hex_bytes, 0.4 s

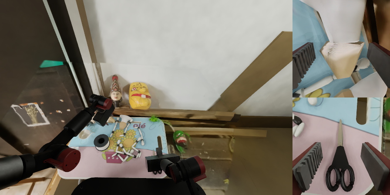R 82 673 298, -8 84 54, 99 0 14, 45. L -231 704 567, 5 94 33, 40 -32 86, 62. Base. Camera 739, 2 65 76, 100 -4 0

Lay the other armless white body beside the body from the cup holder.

8008008008008008005947F9803865800800800202800800800
